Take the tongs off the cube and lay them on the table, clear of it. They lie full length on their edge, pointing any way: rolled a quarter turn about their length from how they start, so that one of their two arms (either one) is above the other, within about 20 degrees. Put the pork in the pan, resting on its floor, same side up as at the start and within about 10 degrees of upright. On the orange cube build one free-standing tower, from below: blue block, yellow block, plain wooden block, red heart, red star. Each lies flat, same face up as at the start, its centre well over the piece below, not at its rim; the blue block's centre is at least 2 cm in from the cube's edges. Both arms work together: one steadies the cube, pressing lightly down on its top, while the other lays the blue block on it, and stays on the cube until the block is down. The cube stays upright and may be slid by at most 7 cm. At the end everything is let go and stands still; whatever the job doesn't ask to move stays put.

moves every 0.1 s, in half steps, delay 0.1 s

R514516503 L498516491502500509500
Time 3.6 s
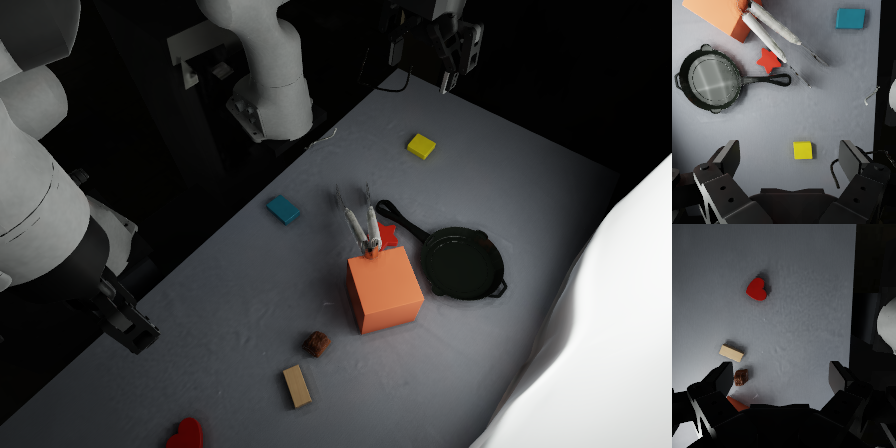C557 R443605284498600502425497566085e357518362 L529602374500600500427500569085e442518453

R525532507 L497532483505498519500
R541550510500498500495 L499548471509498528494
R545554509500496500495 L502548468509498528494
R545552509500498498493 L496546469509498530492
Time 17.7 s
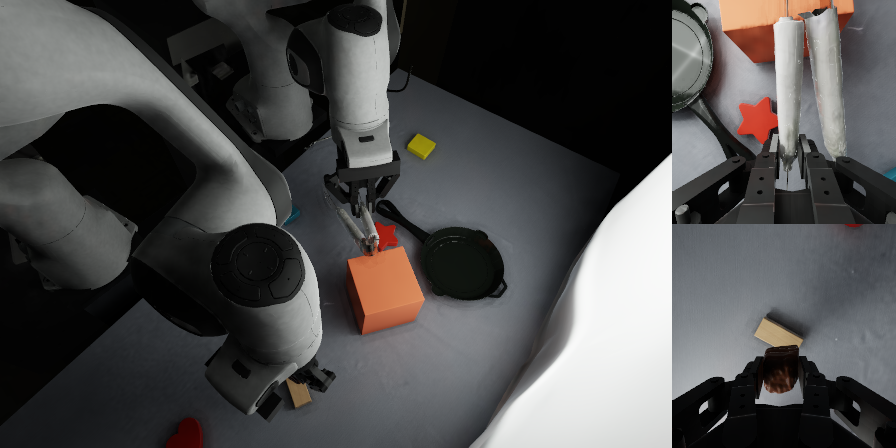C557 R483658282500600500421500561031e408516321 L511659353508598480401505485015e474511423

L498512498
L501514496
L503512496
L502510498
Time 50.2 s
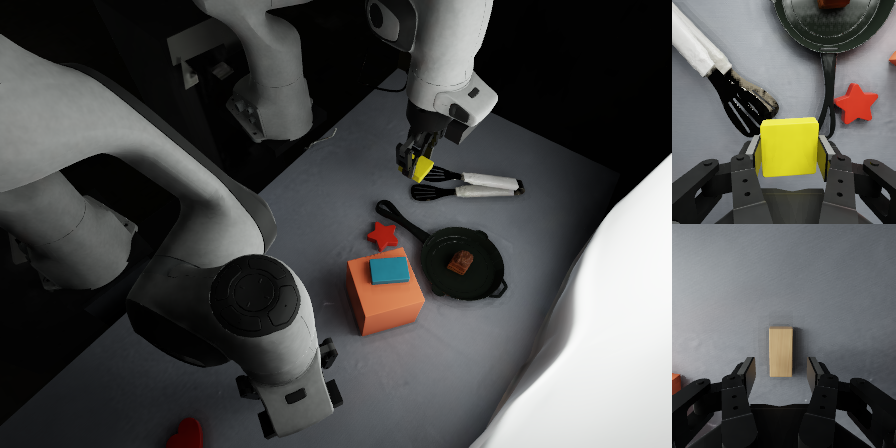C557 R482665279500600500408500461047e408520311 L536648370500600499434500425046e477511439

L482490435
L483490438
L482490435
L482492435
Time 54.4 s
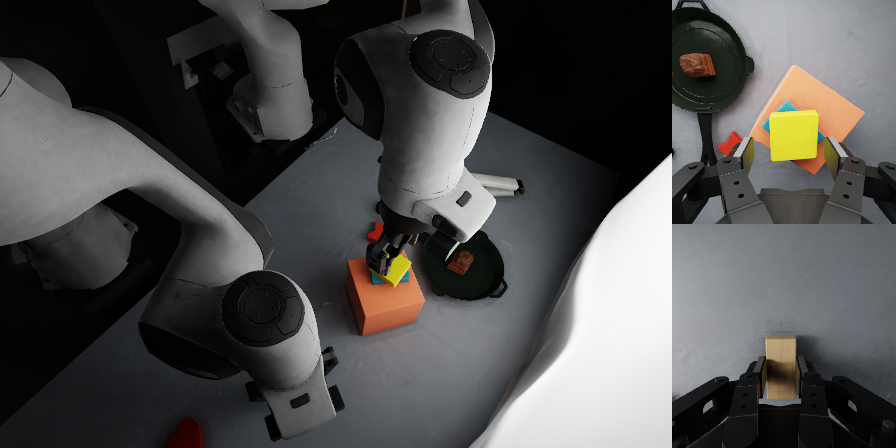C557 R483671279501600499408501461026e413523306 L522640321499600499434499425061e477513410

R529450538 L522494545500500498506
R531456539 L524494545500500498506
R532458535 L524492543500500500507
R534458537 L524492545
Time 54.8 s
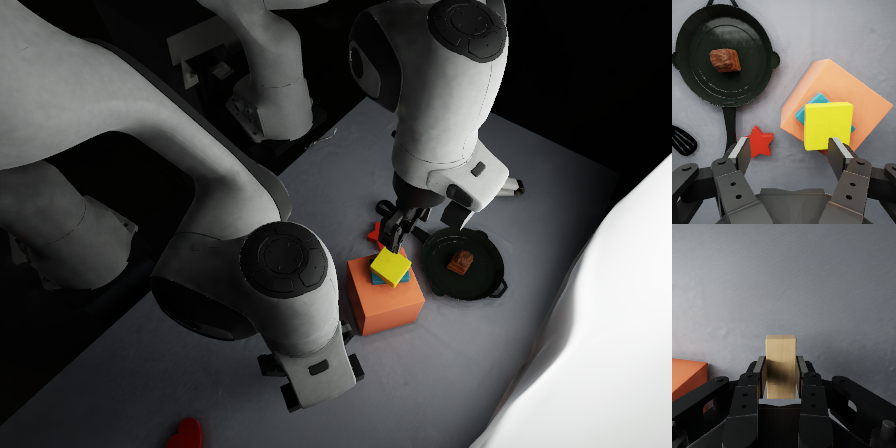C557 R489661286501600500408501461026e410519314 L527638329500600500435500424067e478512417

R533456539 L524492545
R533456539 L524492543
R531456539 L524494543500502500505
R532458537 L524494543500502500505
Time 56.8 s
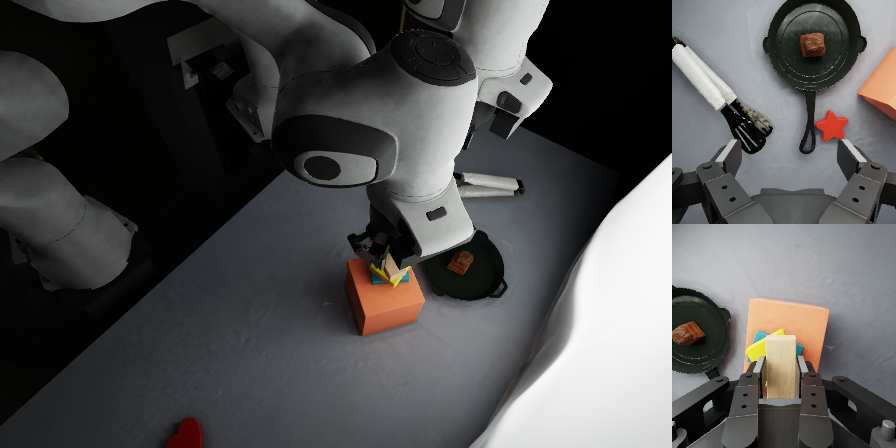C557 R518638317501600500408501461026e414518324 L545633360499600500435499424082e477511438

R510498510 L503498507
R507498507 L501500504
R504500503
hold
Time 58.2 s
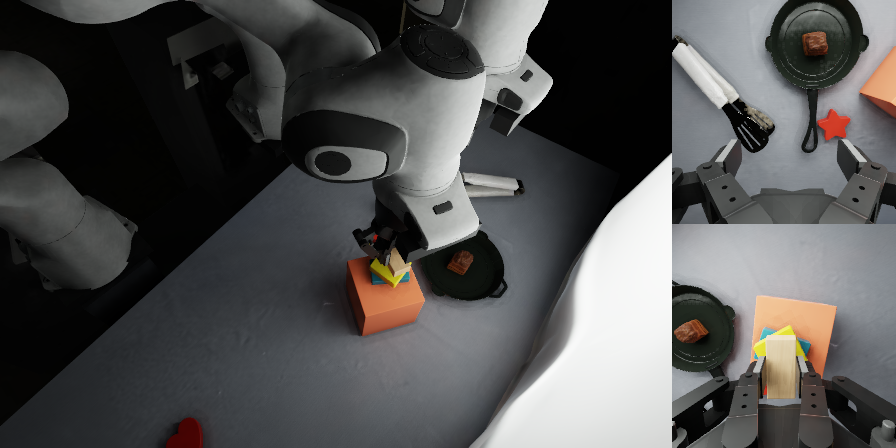C557 R519639318500600500408500461026e415519323 L545633361499600500434499425082e477511439

R499522504
R500514500
R500512498
R500508498500500500515
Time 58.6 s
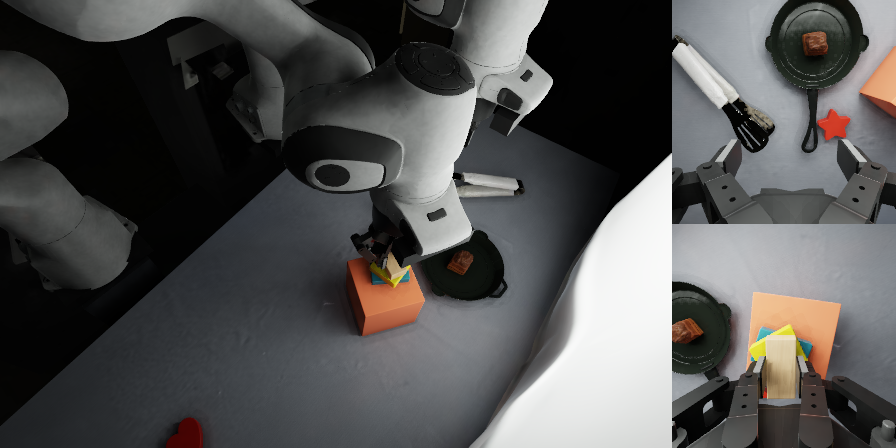C557 R519643319500600500408500461026e417520322 L545633361499600500434499425082e477511439

R500504500500500500515
R500500500500500500515
R500500500500500500508
R498478498
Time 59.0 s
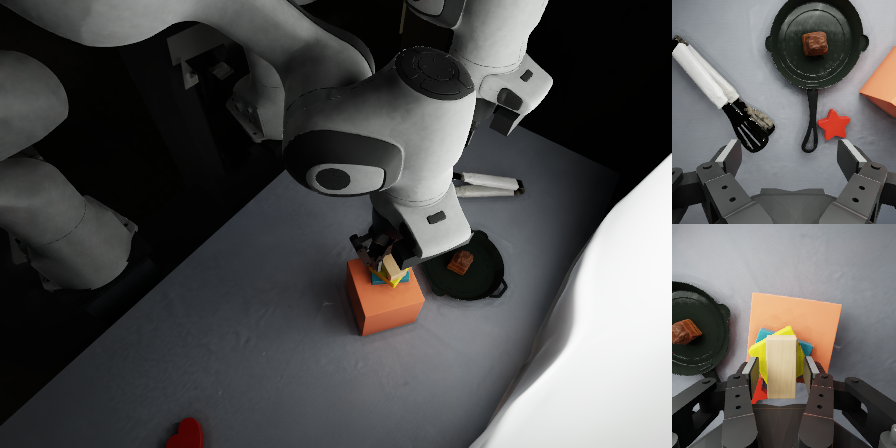C557 R519644319500600500408500461041e417520322 L545633361499600500434499424082e477511439

R496456497
R476454485
R456470473500502500500
R442502463502502500506
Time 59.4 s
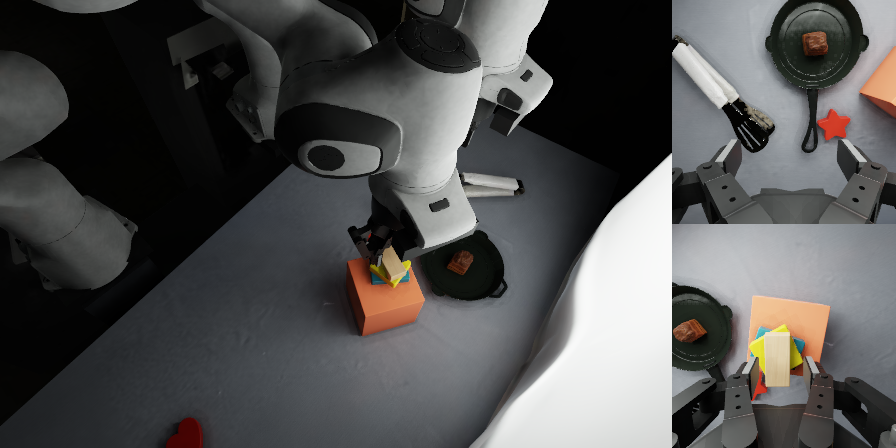C557 R517636317500600499408500461041e413517325 L545633361499600500434499424082e477511439

R442512461502502498506
R446516463500502498506
R444516463
R446518465
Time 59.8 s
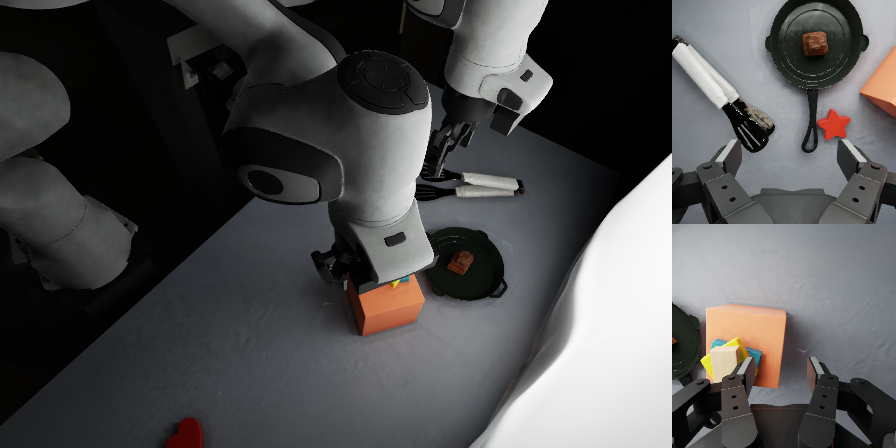C557 R505639308500600500407500463048e406514329 L545633361499600500434499424082e477511439

R446518463500502500500
R446520461
R446520461500502498500
R446520463500502498506
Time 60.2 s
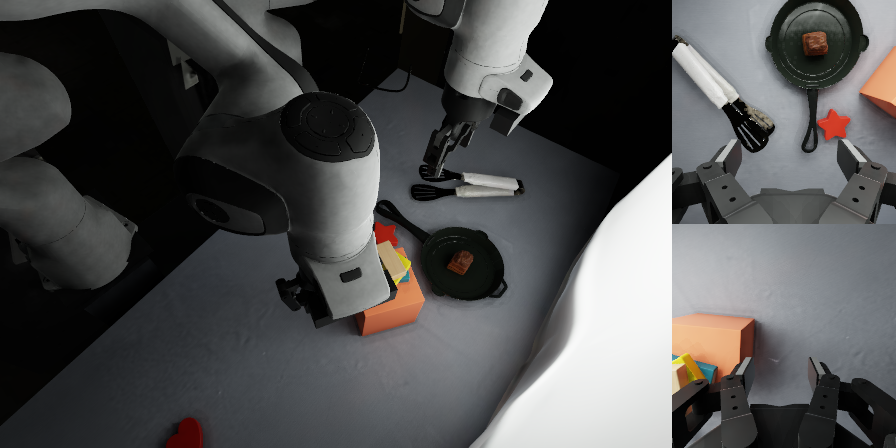C557 R494643301499600499407499464049e403513331 L545633361499600500434499424082e477511439

R446520463500502498506
R448520464500502500505
R448522462
R446522461
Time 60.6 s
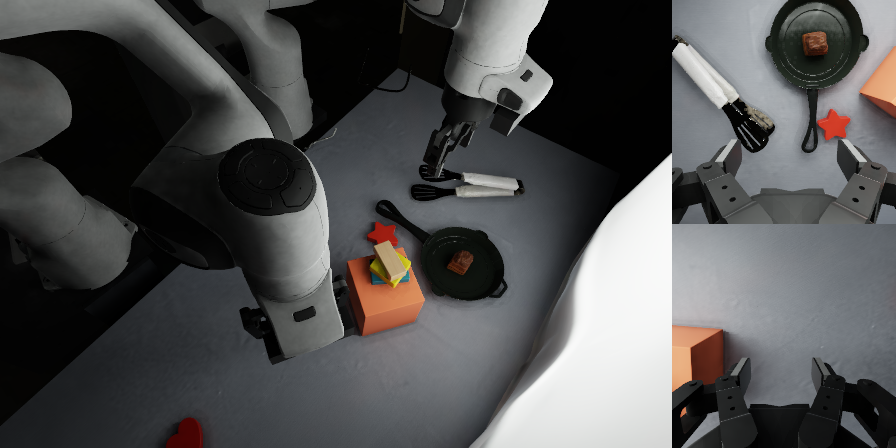C557 R484647293499600500406499466056e400512331 L545633361499600500434499424082e477511439

R446520461500502498500
R446520463
R448518464
R448520464500502500506
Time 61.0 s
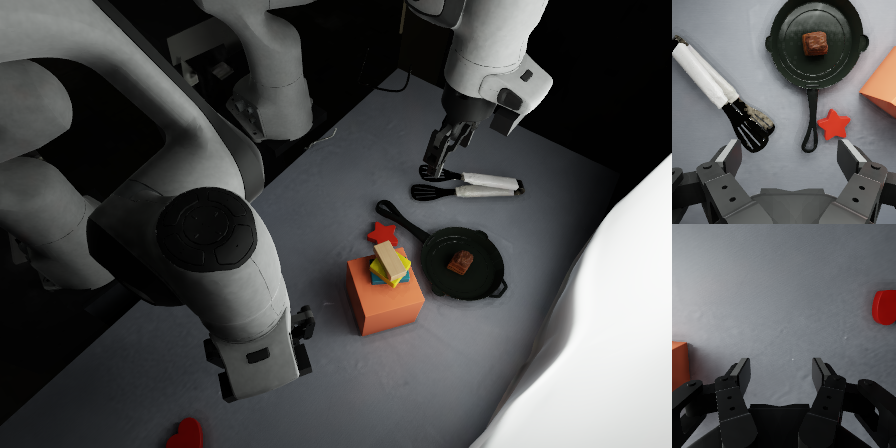C557 R473652285500600500406500467056e398512330 L545633361499600500434499424082e477511439

R446520461500502500506
R446522461498502498505
R446522461
R446524463
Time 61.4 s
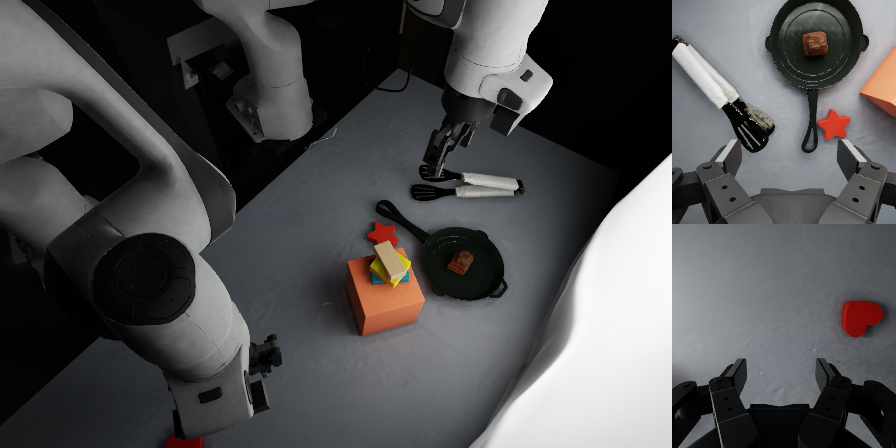C557 R462656277500600500405500469063e397512328 L545633361499600500434499424082e477511439

R449522460500502500500
R449522460
R450522464
R470514478
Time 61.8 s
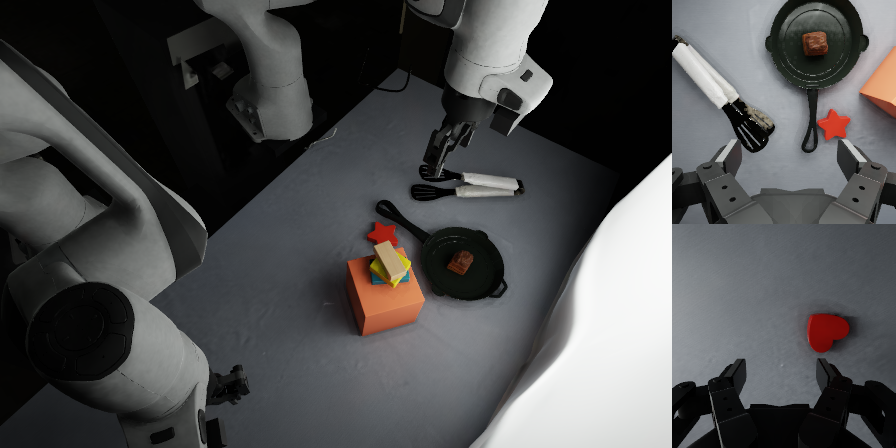C557 R451660269500600500405500470063e397513324 L545633361499600500434499424082e477511439

R475512481500502500506
R477510481500502500506
R470512478
R475512481
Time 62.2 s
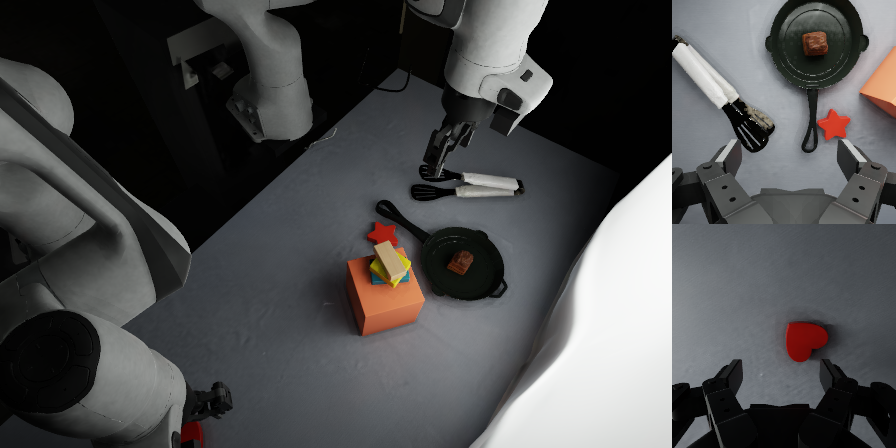C557 R446663265500600500404500471069e397513321 L545633361499600500434499424082e477511439

R484508489
R485506491
R485506491
R487506492
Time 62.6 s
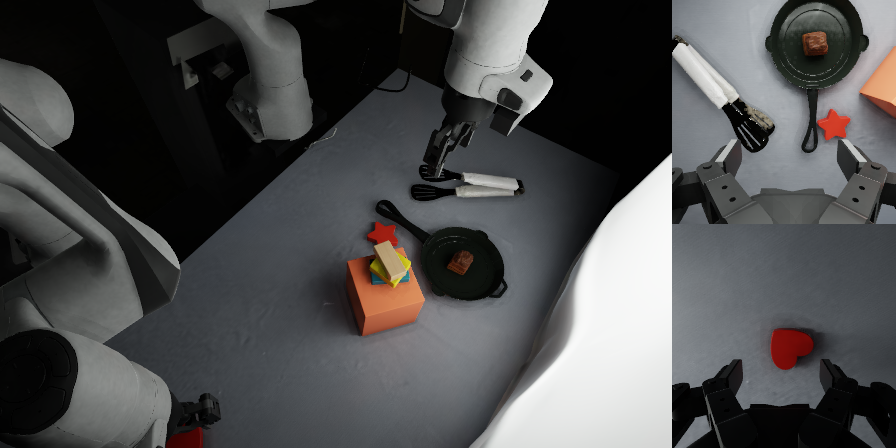C557 R442664262500600500404500471069e396514319 L545633361499600500434499424082e477511439

R487506492
R487506492
R489504494
R494504497
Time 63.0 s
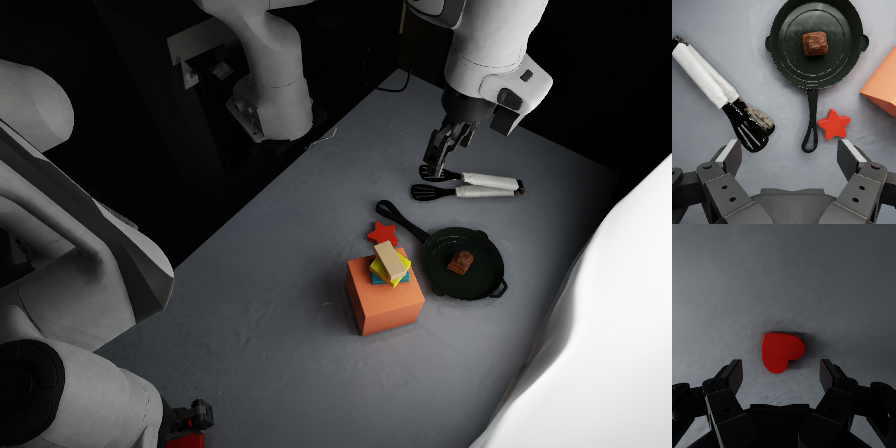C557 R440665261500600500404500471069e396514317 L545633361499600500434499424082e477511439

hold
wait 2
R500518500
R498536500500502500500
R498550500
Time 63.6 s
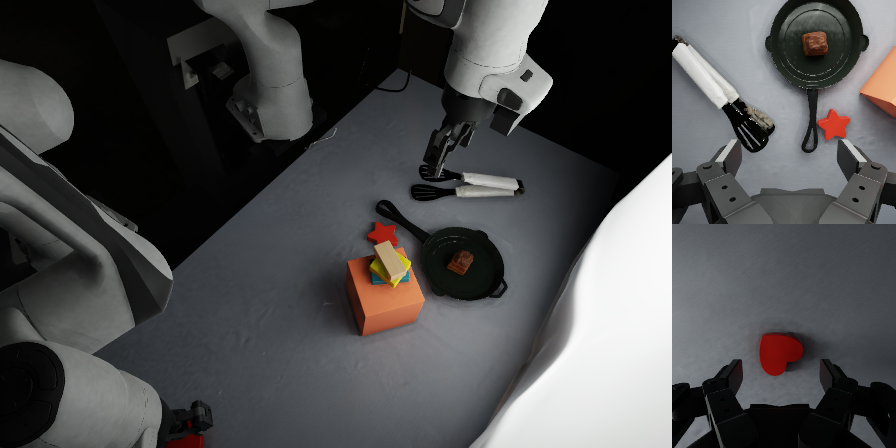C557 R440667261500600500404500471069e397515315 L545633361499600500434499424082e477511439

R501546496
R503532496
R502524498
R500512498500502500460
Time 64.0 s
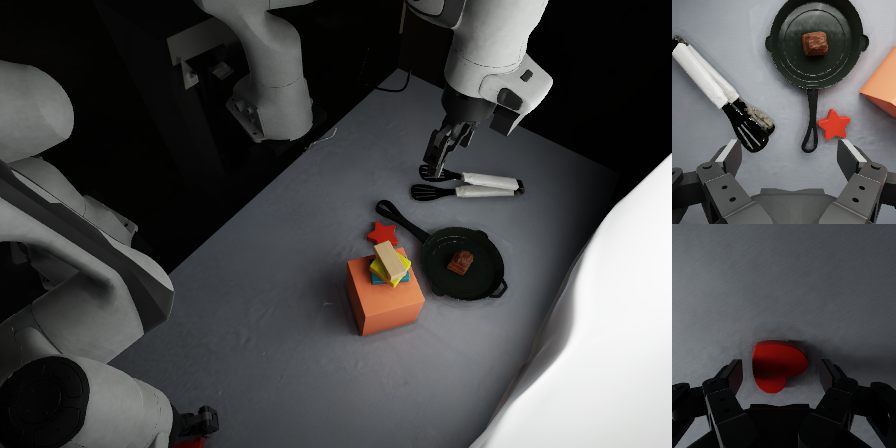C557 R439676261500600500404500471069e400519306 L545633361499600500434499424082e477511439

R500506498500502500460
R500500498500500500460
R500500498500500500460
R500500500500500500460
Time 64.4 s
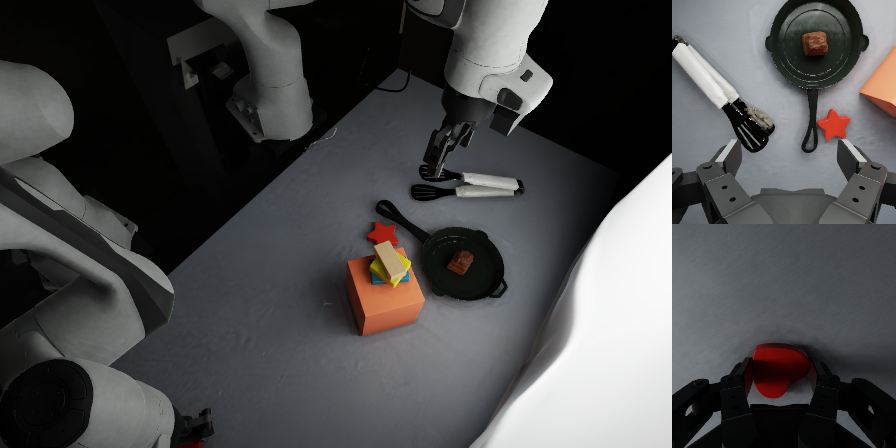C557 R440677260500600500404500472049e401520305 L545633361499600500434499424082e477511439

R500500500500500500460
R502478500500500500460
R504456503
R519442516
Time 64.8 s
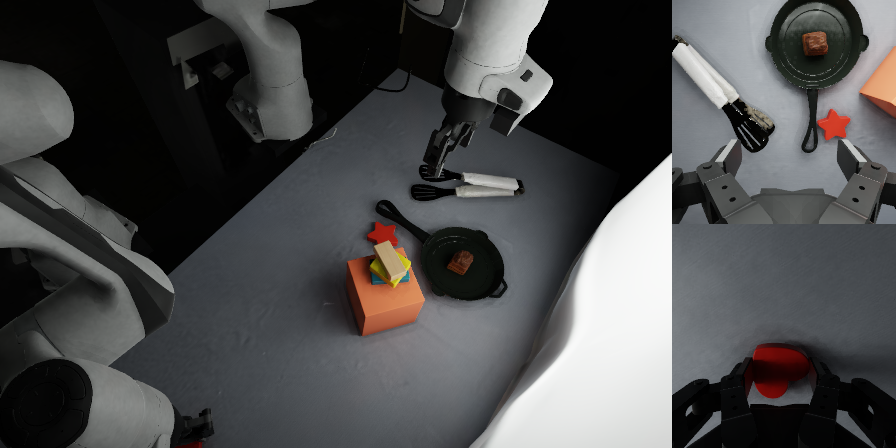C557 R440675260500600500404500472049e400519307 L545633361499600500434499424082e477511439

R533448531
R549466542
R551474542
R549474540
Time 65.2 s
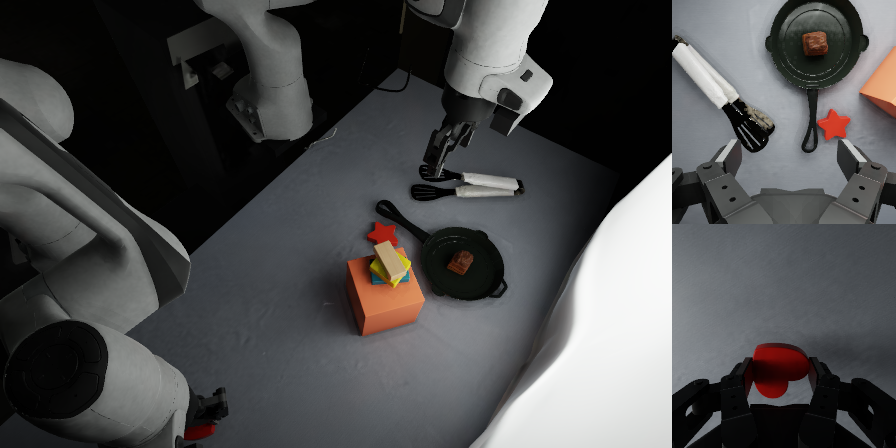C557 R448666266500600500404500472049e398515317 L545633361499600500434499424082e477511439

R550472538
R550470538
R549472540
R549474540
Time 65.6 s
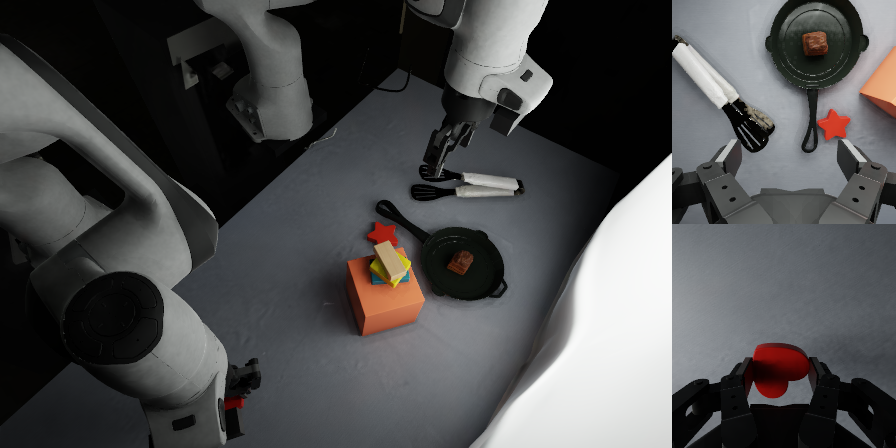C557 R458661274500600500404500472049e399513323 L545633361499600500434499424082e477511439

R550474538
R550472538
R549472540
R549472540
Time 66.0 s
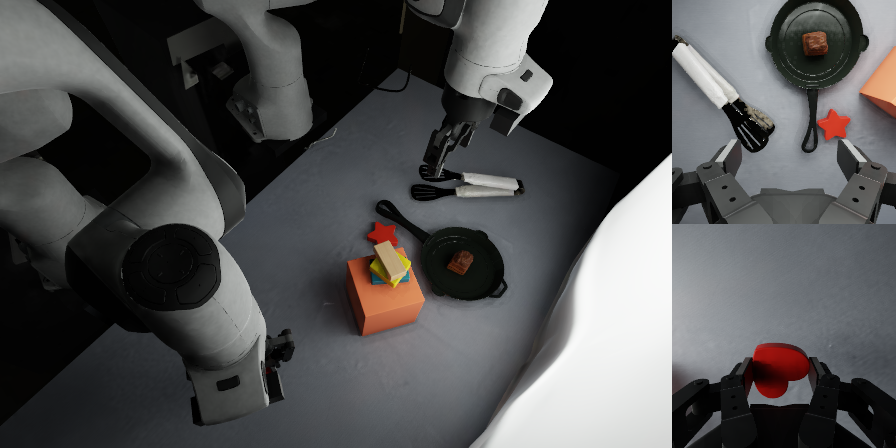C557 R469656282500600500404500472049e399513327 L545633361499600500434499424082e477511439

R550472538
R550472538
R549472540
R549474540
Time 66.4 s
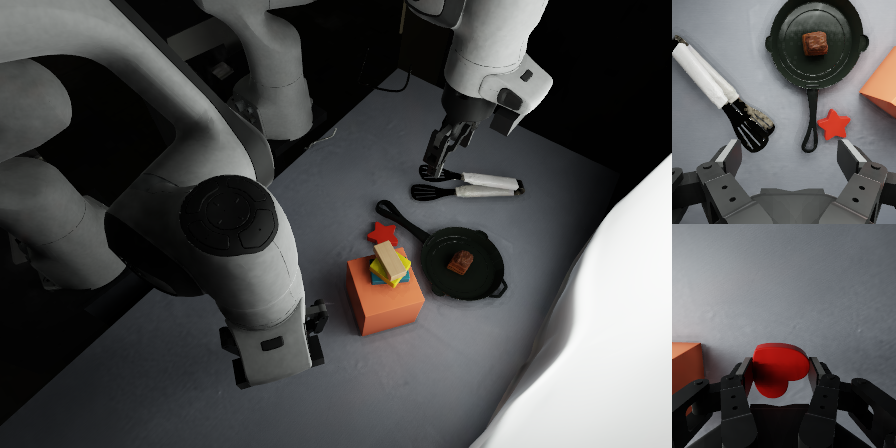C557 R480651290500600500404500472049e400513330 L545633361499600500434499424082e477511439

R550474538
R550474536
R550476538
R550476538
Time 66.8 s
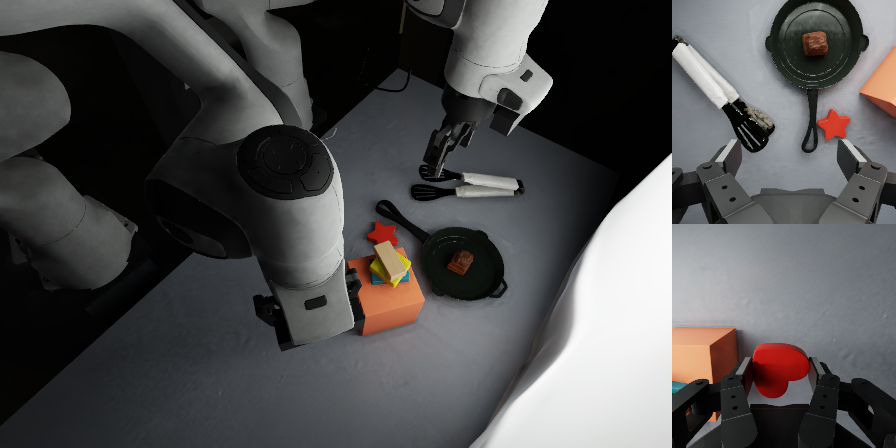C557 R490645298501600500404501472049e401513331 L545633361499600500434499424082e477511439

R550476538
R550474536
R550476536
R552478538
